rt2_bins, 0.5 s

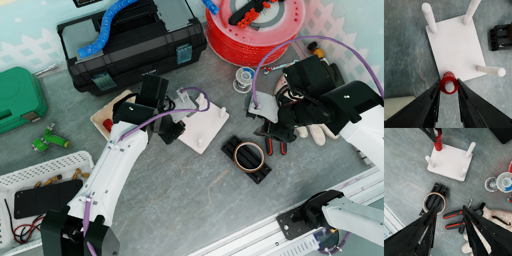R 269 -237 152, 27 32 -91, 77 -64 0, 47. L 380 -48 67, 8 -43 -90, -97 -26 4, 29. Camera 142 11 753, 29 -13 -95, -39 -92 0

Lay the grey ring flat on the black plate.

0 128 128 128 128 128 128 123 129 128 130 128 130 128 129
